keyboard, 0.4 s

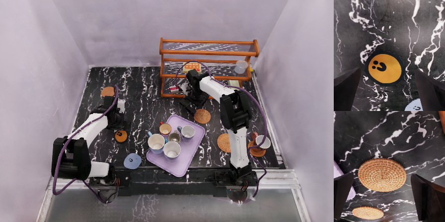R 146 901 564, -12 99 8, 64 2 77, 89. L -275 892 442, 6 92 38, 99 -2 -13, 89. Camera 942, -2 85 52, 100 3 0

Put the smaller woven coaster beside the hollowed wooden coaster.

-
